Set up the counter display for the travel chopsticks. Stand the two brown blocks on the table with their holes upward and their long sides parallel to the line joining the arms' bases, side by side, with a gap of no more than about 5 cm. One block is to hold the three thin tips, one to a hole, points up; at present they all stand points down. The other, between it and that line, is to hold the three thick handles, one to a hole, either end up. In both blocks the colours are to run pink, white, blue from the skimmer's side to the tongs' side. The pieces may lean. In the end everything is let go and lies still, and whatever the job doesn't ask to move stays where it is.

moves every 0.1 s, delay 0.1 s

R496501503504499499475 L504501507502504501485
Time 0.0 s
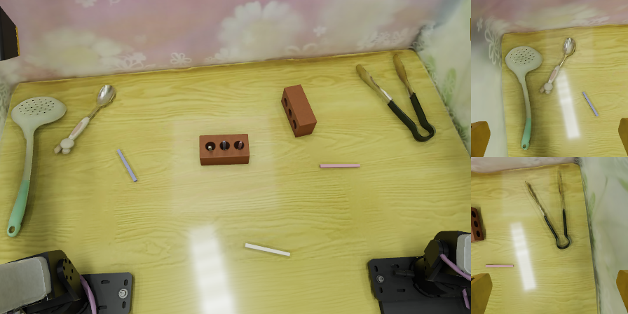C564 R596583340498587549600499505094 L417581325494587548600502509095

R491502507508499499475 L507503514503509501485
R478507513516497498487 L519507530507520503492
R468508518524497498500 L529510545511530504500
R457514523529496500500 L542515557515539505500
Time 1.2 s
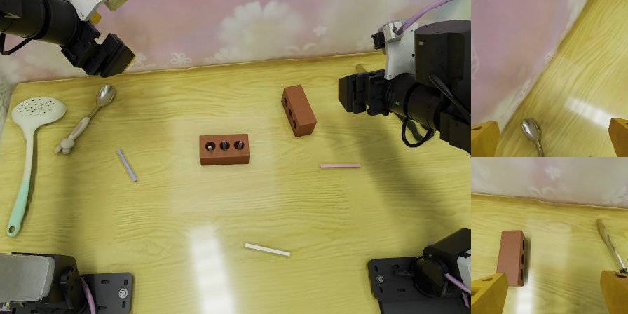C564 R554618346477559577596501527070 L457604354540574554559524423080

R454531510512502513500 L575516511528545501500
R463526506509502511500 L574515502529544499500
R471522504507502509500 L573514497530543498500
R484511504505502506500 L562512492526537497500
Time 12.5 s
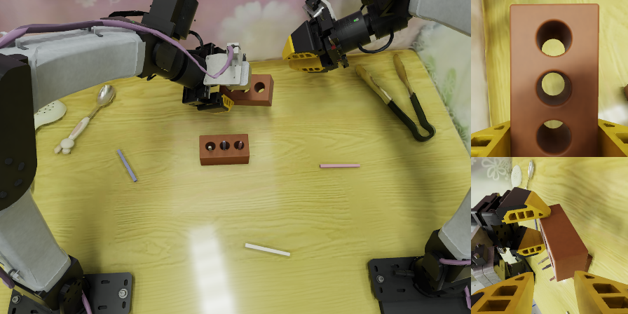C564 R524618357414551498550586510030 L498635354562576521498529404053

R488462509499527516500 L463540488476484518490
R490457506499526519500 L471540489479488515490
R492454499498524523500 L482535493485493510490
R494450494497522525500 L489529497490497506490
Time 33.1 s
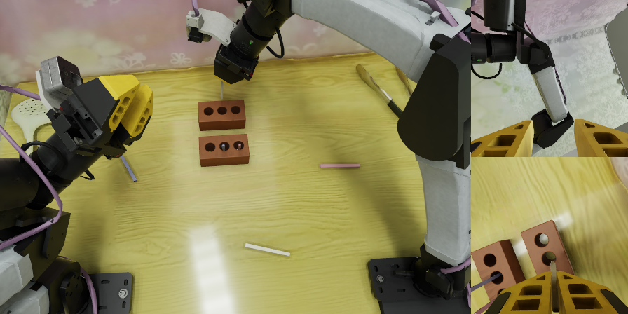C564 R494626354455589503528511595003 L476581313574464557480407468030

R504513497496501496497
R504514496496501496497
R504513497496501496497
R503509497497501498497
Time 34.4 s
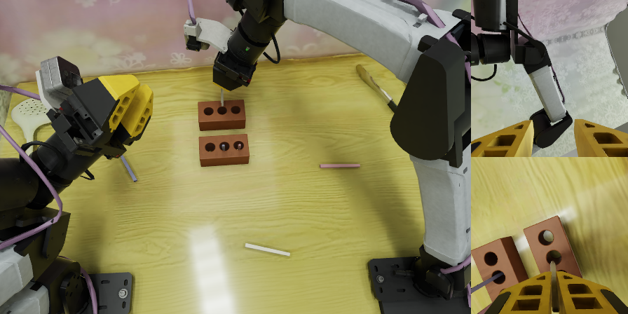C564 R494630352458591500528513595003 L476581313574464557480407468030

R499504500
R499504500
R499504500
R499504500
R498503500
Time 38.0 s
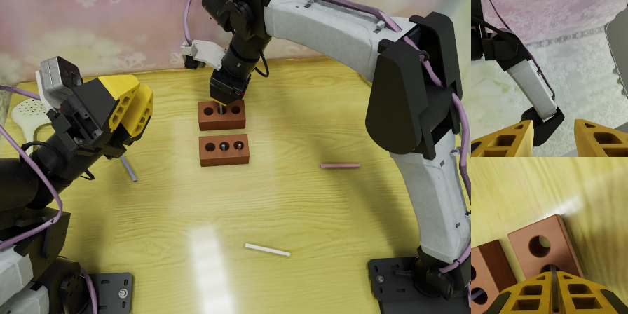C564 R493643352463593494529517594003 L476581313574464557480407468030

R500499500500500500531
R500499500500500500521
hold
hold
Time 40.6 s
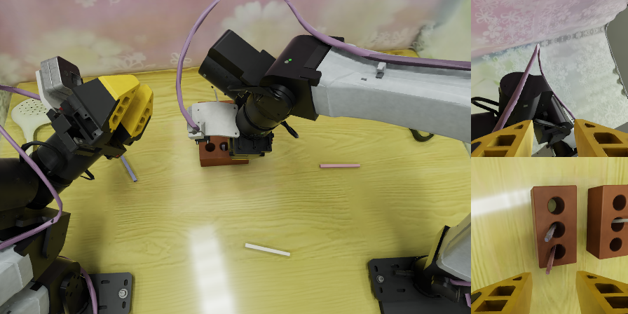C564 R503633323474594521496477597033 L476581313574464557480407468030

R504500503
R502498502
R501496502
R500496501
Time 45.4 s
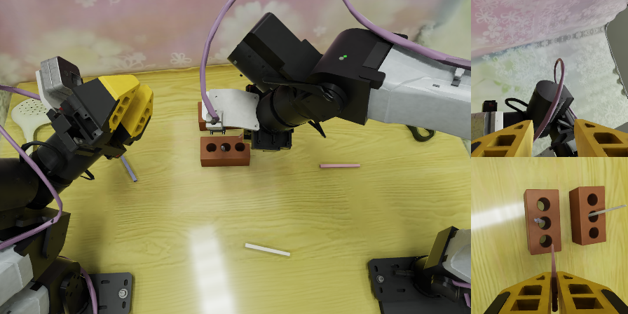C564 R506619322458587526504473596004 L476581312574464557480407468030

R476451510494504551497 L514511502495505502500
R476443508494501554497 L524520504490508504500
R482433502497496556497 L534529504486512505500
R489426496499492557497 L538532504485514506500
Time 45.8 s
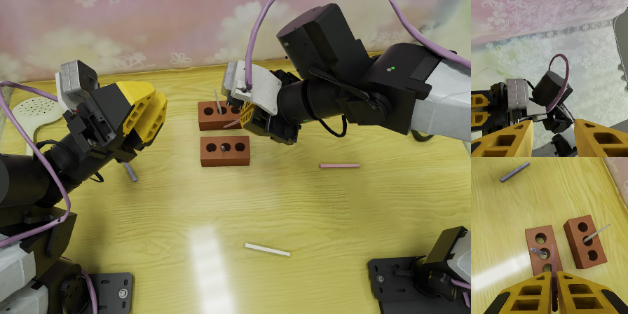C564 R504613325427565523521489597004 L483587312581472551480404479030

R501422485503486555497 L529523505488510505500
R510420476506482554497 L519511504494506503500
R517426467509478547497 L508496501
R521433460511476541497 L503491501
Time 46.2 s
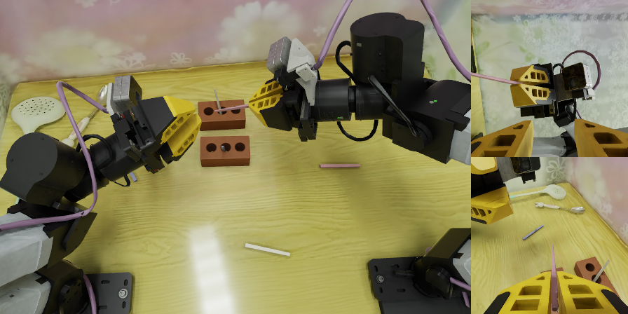C564 R510598320403521513514503599004 L490596312587484546485401494030

R512449467511479530497 L501492502
R503464475509482520497 L501492503
R495476486506488511497 L501491503
R493487495504494506497 L500492503
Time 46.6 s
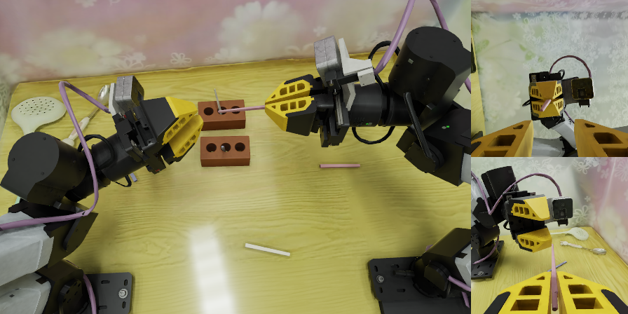C564 R511591314400504499499502600004 L491596312587484546485401494030

R495490498503497504497 L500492502
R497487499505499504497 L500496501
R498485498506499504497
R499484498506499504497
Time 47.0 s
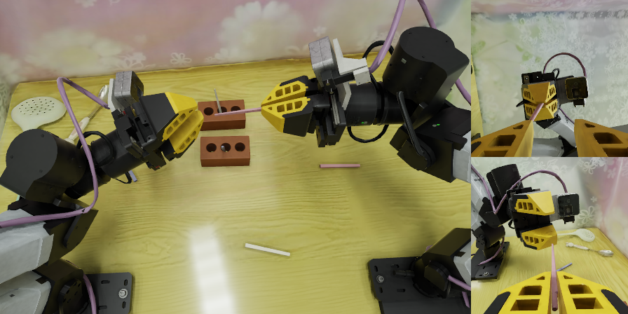C564 R510592314400504498498504600004 L491594313587482546484402492030

R499484498506499504497
R499484498506499504497
R499485499506499504497
R499487499505500503497
R500491499503500502497
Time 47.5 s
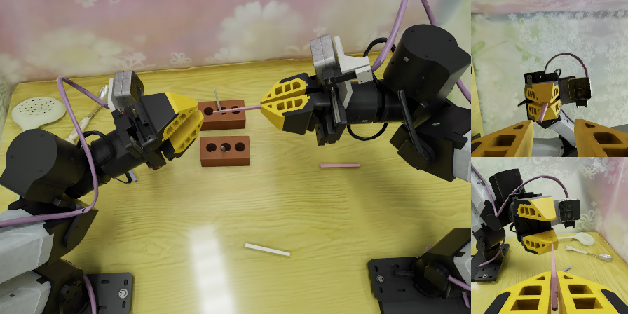C564 R510590314400502497497501600004 L491594313587482546484402492030

R500495499
hold
hold
hold
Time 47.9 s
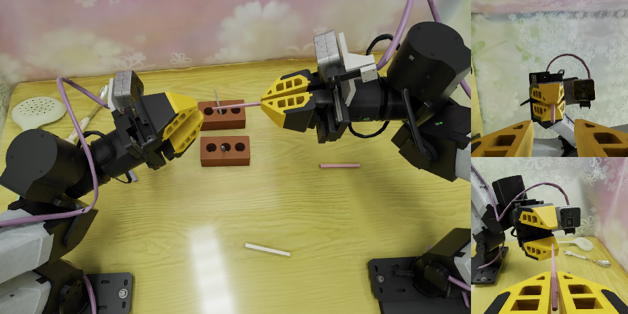C564 R510588314400501497497499600004 L491594313587482546484402492030

hold
L503500500499501500500
L505499500
L512499500499504500500
L517499499498506501500
L521498500498507501500
L523495498498507501500
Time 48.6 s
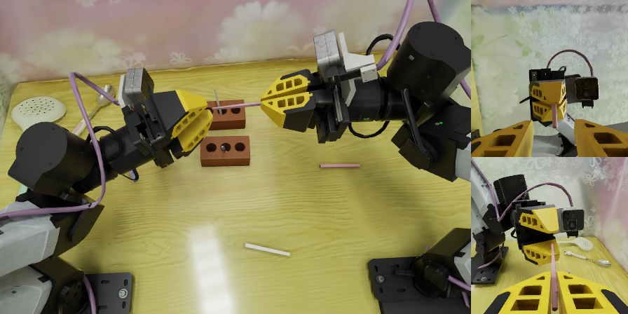C564 R510588314400501497497499600004 L496593313590483541484401494030

L521497499498507501500
L519499500498505501500
L512503501497503501500
L508503500498502501500
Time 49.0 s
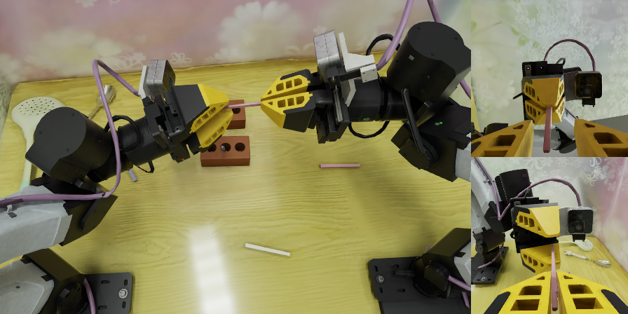C564 R510588314400501497497499600004 L502592312592484534484401496030

L503502500
L502502500
L501502500
L501503501
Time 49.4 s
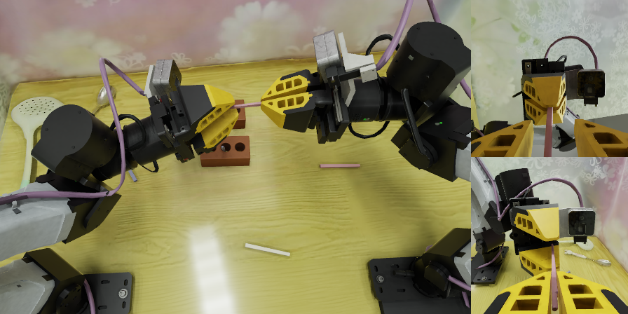C564 R510588314400501497497499600004 L503592312593484534484401496030

L500503501
L500503501
L500502501499500501470
L500502501499500501470
L500502501499500501488
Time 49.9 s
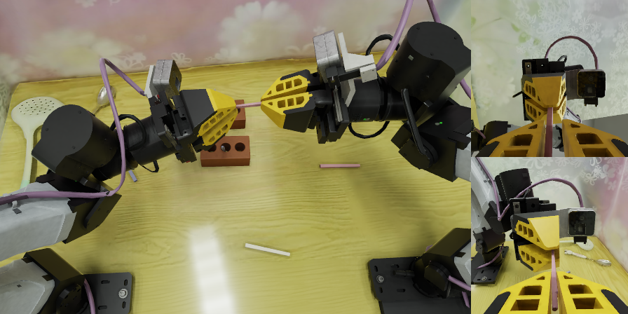C564 R510588314400501497497499600004 L503592312593484534484401497003

hold
hold
hold
hold
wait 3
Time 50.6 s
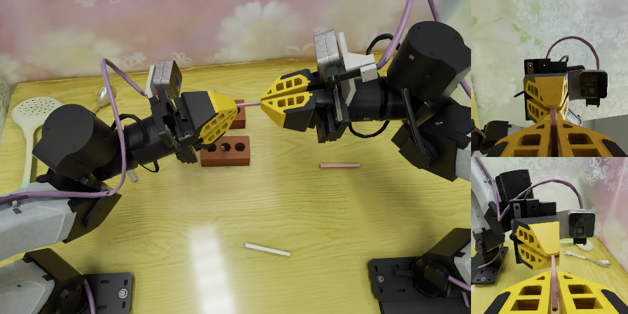C564 R510588314400501497497499600004 L503592312593484534485401497003

R500501500500500500523
R500501500500500500523
R500501500500500500516
hold
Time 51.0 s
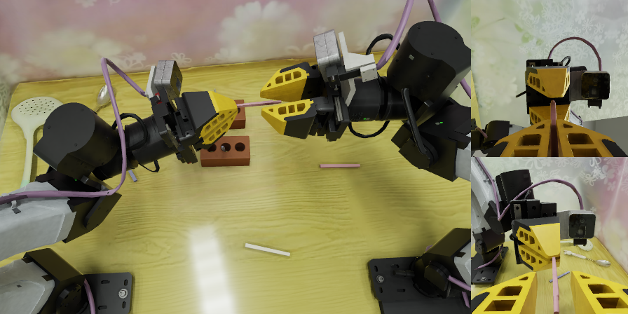C564 R510588314400501497497499600025 L503593313593486534486401498003

L500498498
L500498499
R506500500501502501500 L497499499
R512498501502503501500 L495499499501499499497
R527495501505508503500 L489501497501497499497
R539491502508513505500 L484503496502496498497
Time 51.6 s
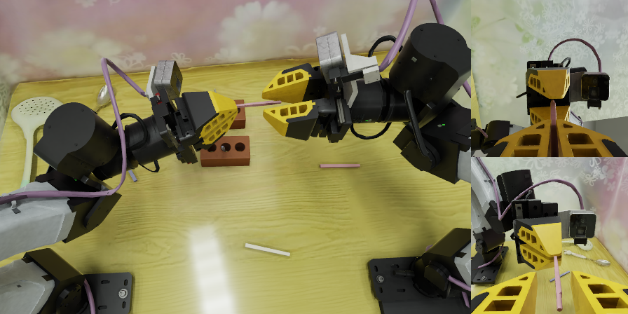C564 R512587314400500500500497600025 L503592312593485534485401497003

R544491505504516506500 L483511504503493505497
R541490508499516507500 L487519512505491511497
R528493516484512508500 L496526528510490523497
R517498522470509509500 L505533541514489533497
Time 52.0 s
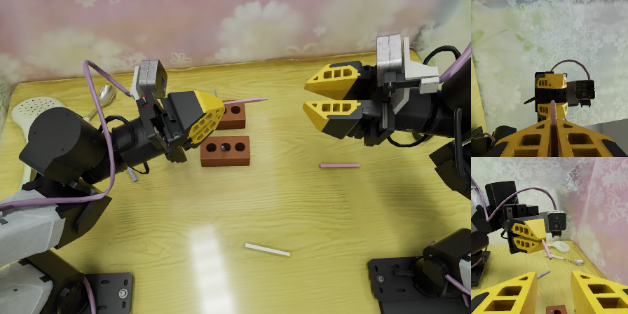C564 R526583316402493516517495599025 L498594315591489541492401490003

R507501526460505511500 L509534551517491541497
R504503529454504512500 L509539552517493545497
R502503532453504513500 L504544548516496547497
R502499533453505514505 L501547542516500548497
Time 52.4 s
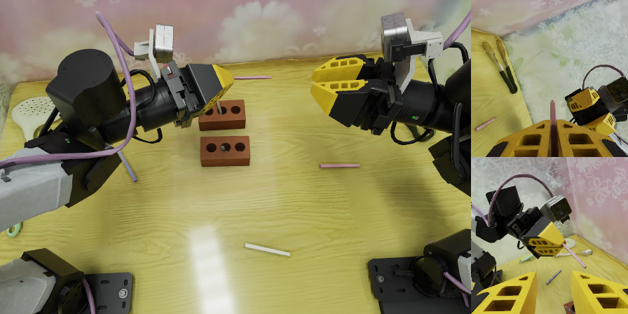C564 R527588324403495523519540590025 L502598332587513548529409471003

R503492532456505516500 L496547535515505549497
R504492532457505517500 L493546530514508549497
R505496533457505518500 L489545523512513548497
R505498533456505518500 L486545518510517548497
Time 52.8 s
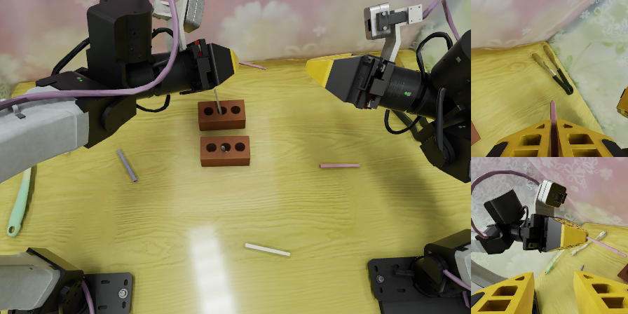C564 R527590333405496530515578560030 L502605345578540548562437453003

R505498533457505519500 L482545511508521547497
R505497533458505520500 L479543505506524545497
R506498532459505521500 L476541498504528543497
R507499532459505521500 L474538493502531542497
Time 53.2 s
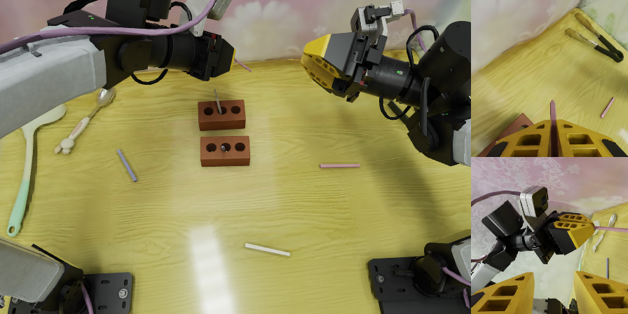C564 R527594343407497536503598517030 L499612352565565540569471434003

R507498528466504518500 L472535488500535539497
R507497525473504515500 L470532483498537537497
R505496517485503510500 L469530479495538533497
R505496512494503506500 L469528477492537530497
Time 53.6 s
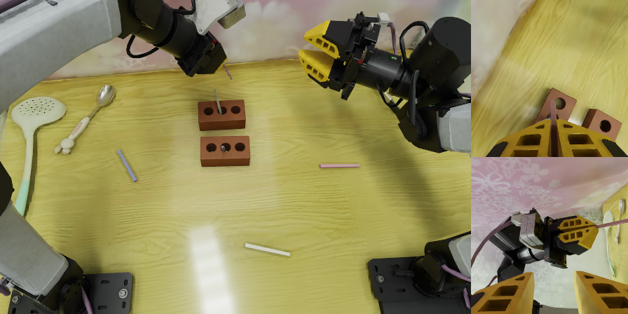C564 R528598349408498540490598484030 L493616353551582525548497413003

R504494508500503503500 L475530481490529523497
R504493507502503502500 L481532485488521518497
R504493506503503502500 L487535489488511512497
R504493506503502501500 L493534494488504508497
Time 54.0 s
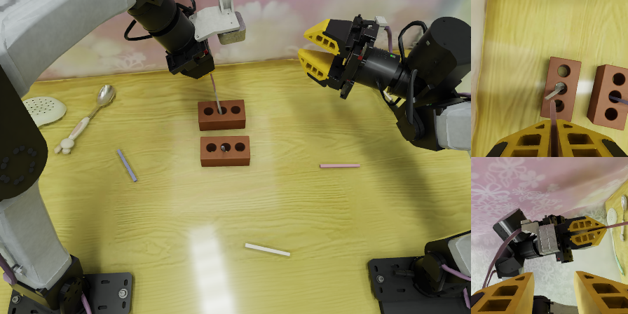C564 R528598350409497540488597480030 L489621353540591511526500403003

R504493506503502501500 L494527494490500505497
R504494506503502501500 L495519495492499504497
R503495505503502501500 L495512494493499503497
R502497503 L495510495494499503497
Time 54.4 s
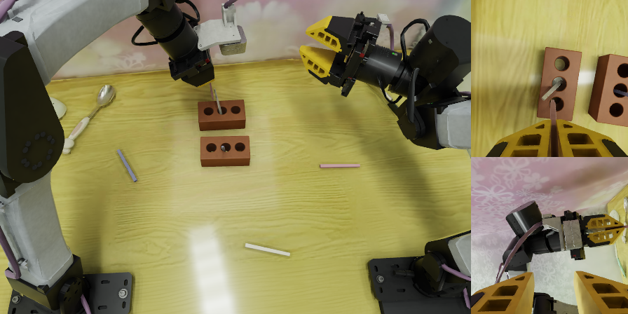C564 R529596351409496542487598482030 L489626353537593507525497403003

R501498502 L495510494494499503497
L495511493494499503497
L495511493494499503497
L495511493493499502497
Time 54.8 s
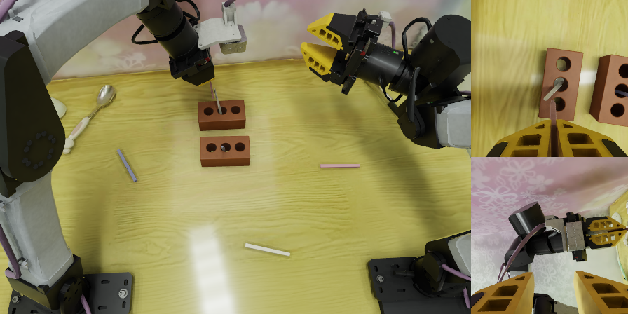C564 R529596351409495542487598484030 L489626353537593506525497403003

L495510493494499502497
L497506495496499501497
L499502497
L500500498
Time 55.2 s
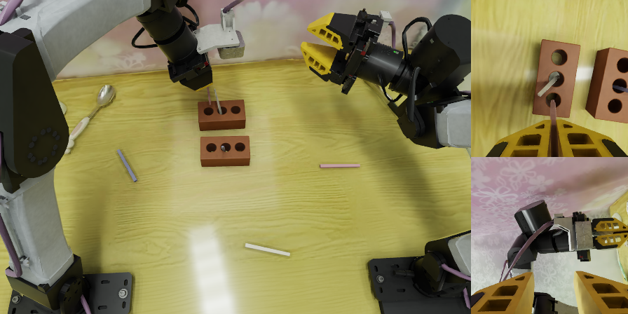C564 R529596351409495542487598484030 L488628352535594502525493403003

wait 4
L498502498499499500497
L497504498
L497507498498499501497
L498507499498499501497
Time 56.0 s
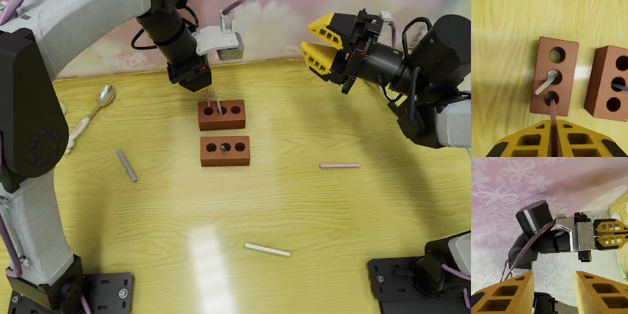C564 R529596351409495542487598484030 L487630351535594501526492404003

L499505500
L499505500
L499505500
L499505500
L499505500
L499505500
L500504500
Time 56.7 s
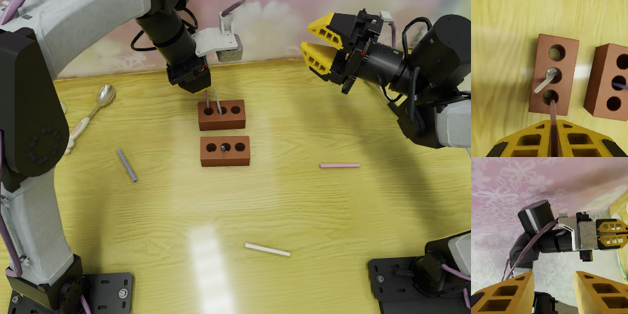C564 R529596351409495542487598484030 L487630351534594500526491404003

hold
hold
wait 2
L500502503
L500505504499500500497
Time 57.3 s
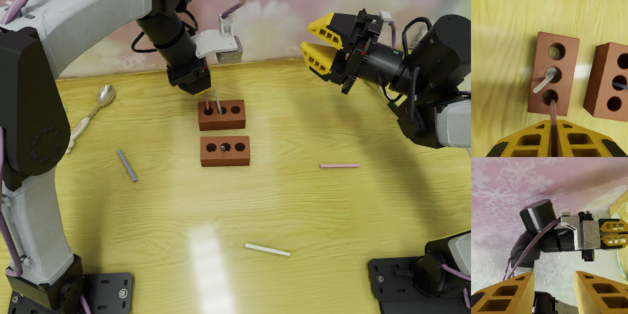C564 R529596351409495542487598484030 L487631351534594500526491404003

L500505504
L500506503
L501503504499500500497
L502502504
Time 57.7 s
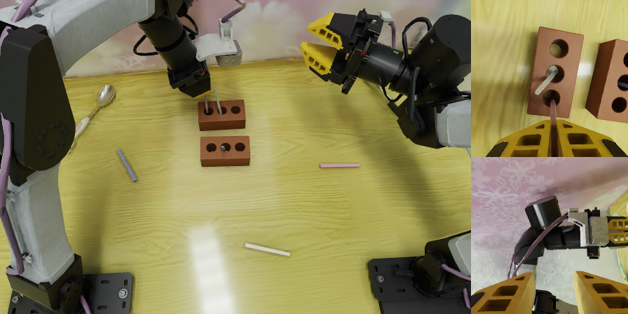C564 R529596351409495542487598484030 L486634351533594498527488404003

L502504503
L502503503499501500497
L502502504
L503504503499501500497
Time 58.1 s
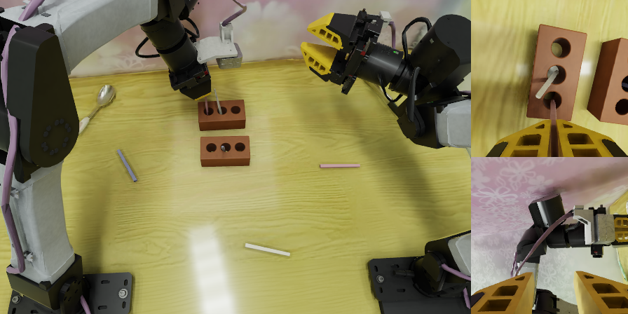C564 R529596351409495542487598484030 L486637351532595496527487405003

L503504503499501500497
L503502503
L503501503500501500497
L504502504
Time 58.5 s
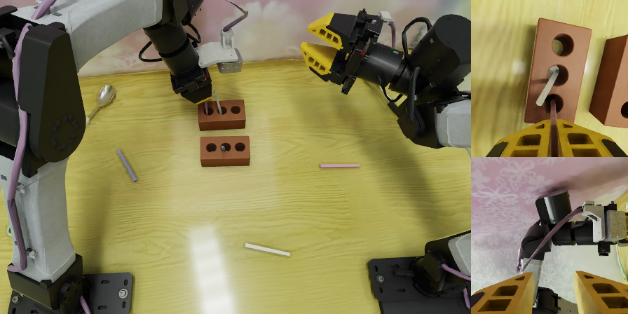C564 R529596351409495542487598484030 L486640351531595493527484405003

L504502504500501500497
L504503504499501500497
L504503504
L504500503
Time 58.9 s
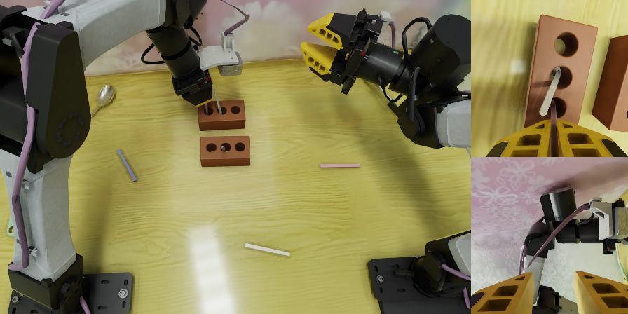C564 R529596351409495542487598484030 L486643352531595492527483405003

L503498502
L504496502
L504496502
L503496502
L503496502
L503496502
L503496501
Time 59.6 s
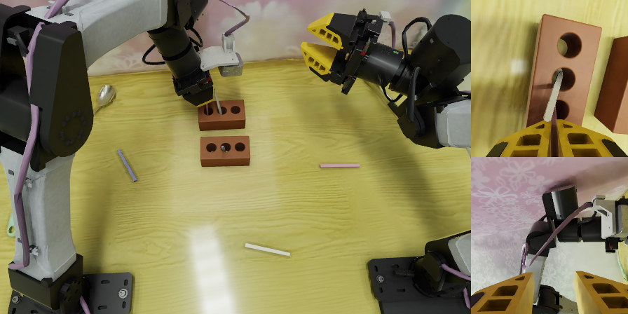C564 R529596351409495542487598484030 L487643352531595492527483405003

L502498500
L500499500
hold
hold
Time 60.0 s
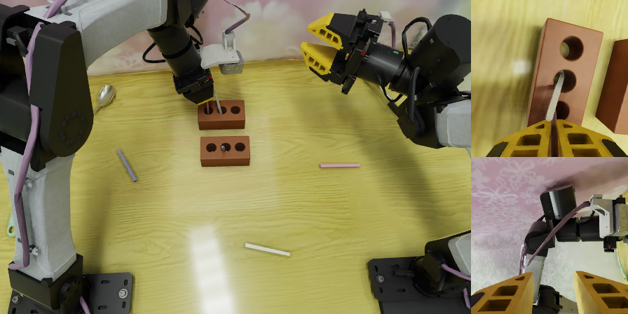C564 R529596351409495542487598484030 L487642353531595493527484405003

hold
hold
L500500498499500500531
L500500499499500500531
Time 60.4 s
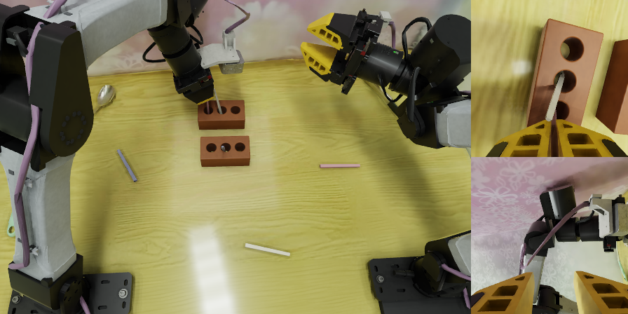C564 R529596351409495542487598484030 L487642353531595493527484405012

L500500499499500500522
hold
hold
hold
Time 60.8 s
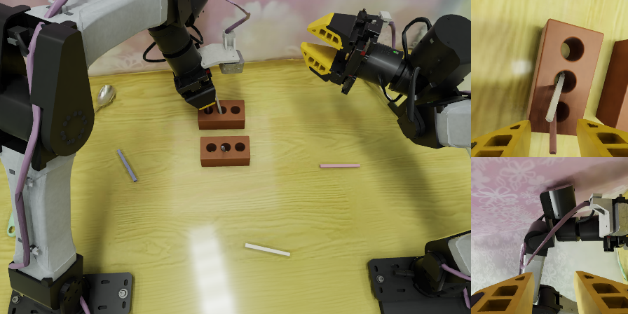C564 R529596351409495542487598484030 L487642353531595492527483405034

hold
L501496500501500499500
L501491500502500499500
L501480501505500498500
L501468501508500497500
L504453498515501497500
L507439494522502496500
L513437481529504499500
L518442474535505501500
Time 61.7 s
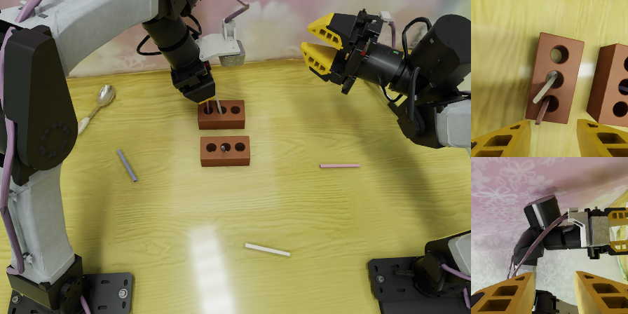C564 R529596351409495542487598484030 L489629349534594504524496403034

L520463464536505504500
L519478462536503505500
L512501465531501506500
L508515470526500506500
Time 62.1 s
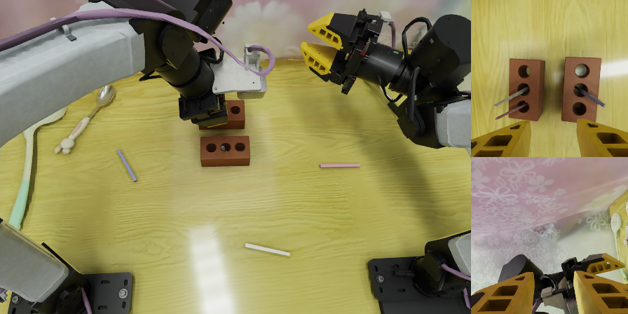C564 R529596351409495542487598484030 L496622330532591525509524403034

L502522483518498505500
L500521492512497504500
L500510503509496501500
L500503507507496500500
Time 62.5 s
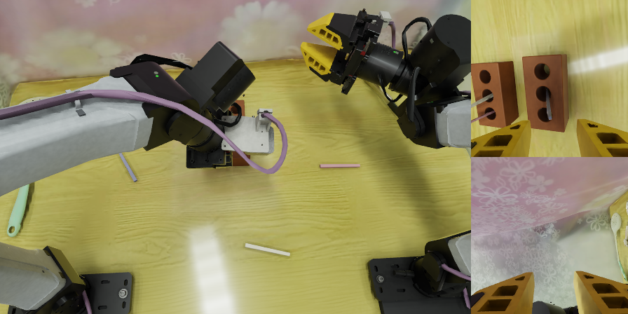C564 R529596351409495542487598484030 L497632321525592531502531405034

L500498509506496499500
L500498508505496499500
L500498507505496499500
L500498506505496499500
L500498506505496499500
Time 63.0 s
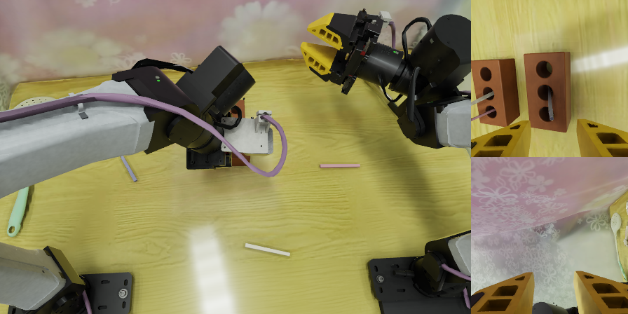C564 R529596351410495542487598484030 L496632321525591532503532405034

L500498506505497499500
L500498505504497499500
L500498504503498499500
L500497502
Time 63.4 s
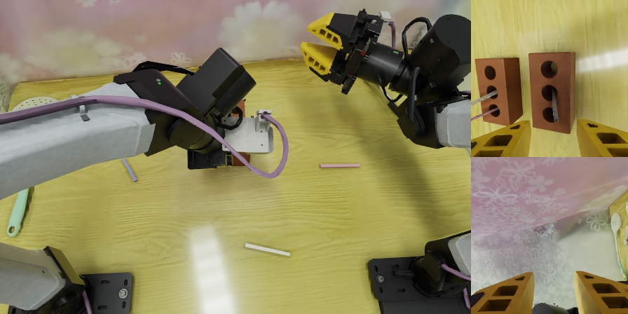C564 R529596351410495542487598484030 L497632323524590536506535407034

L500498501
L500498499
L500497499
L500497499
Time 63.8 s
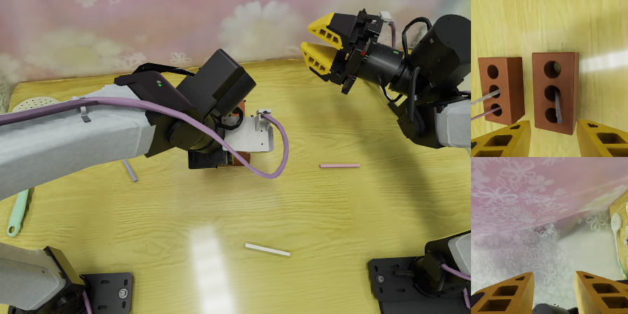C564 R529596351410495542487598484030 L497632323524590537506536407034

L500498500
hold
hold
hold
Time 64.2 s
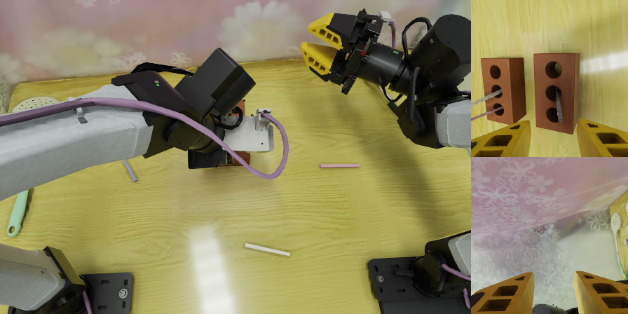C564 R529596351410495542487598484030 L497632323525590537506537407034

L500502500
L500504501498500501500
L500510502497500503500
L499515504496499504500
L500521506495499506500
L500523507495499506500
L501519508495499505500
L501516509496498504500
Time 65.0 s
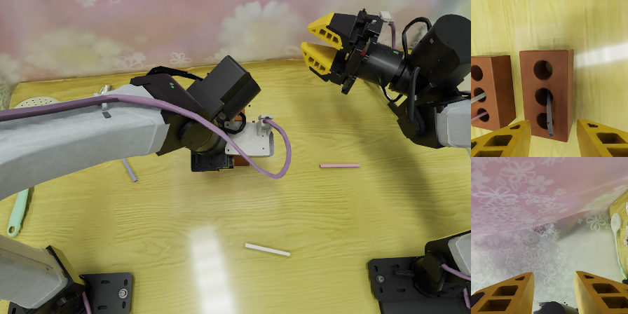C564 R529596351410495542487598484030 L496639323519593532504531405034

L501510509498499502500
L501507507498499502500
L501503506
L502503505
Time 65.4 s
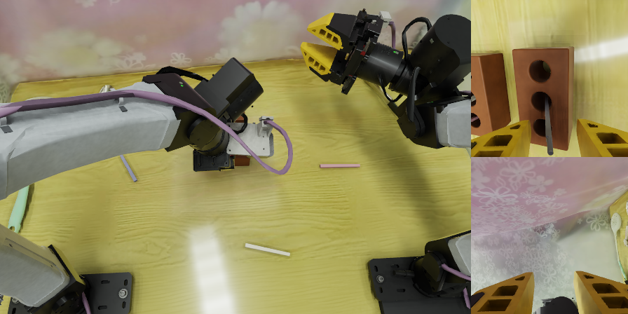C564 R529596351410495542487598484030 L496641324517594530505530405034

L501502505
L501502504
L501502504
L500502503
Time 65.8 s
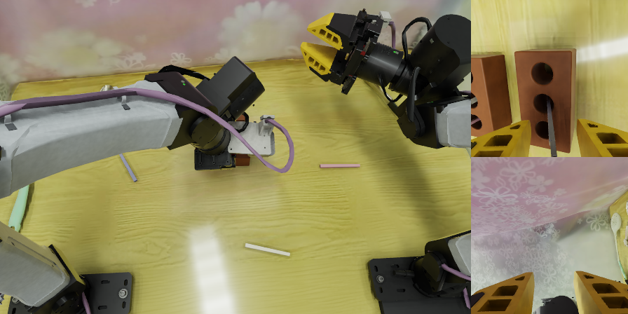C564 R529596351410495542487598484030 L497641325517594530505530405034

L499502501499500501466
L499501500499500501466
L499501499500500500486
hold
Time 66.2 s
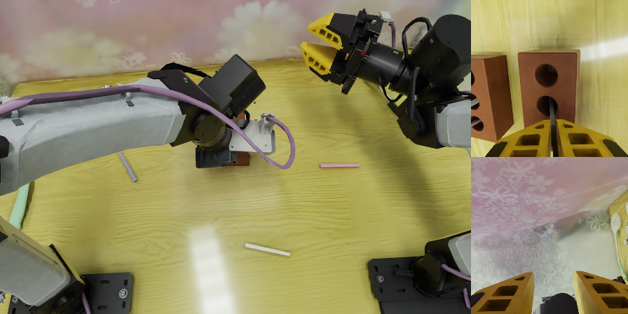C564 R529596351410495542487598484030 L497642326516594530505530405004

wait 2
L499498498
L498495497501501499497
L498488496502501497497
L497481494504501496497
L496473492506501494497
L496470491507501493497
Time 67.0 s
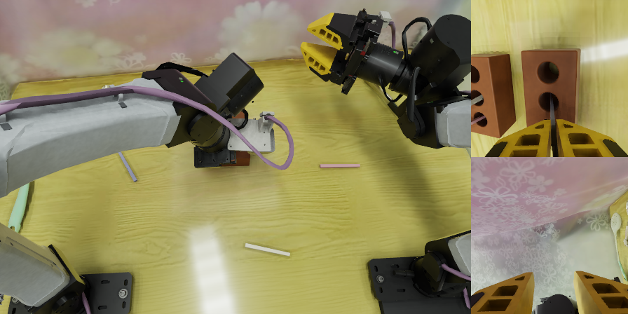C564 R529596351410495542487598484030 L496638325519592533506532406004

L495468491507501492497
L494467491508501492497
L495465492508501491497
L495463492509501490497
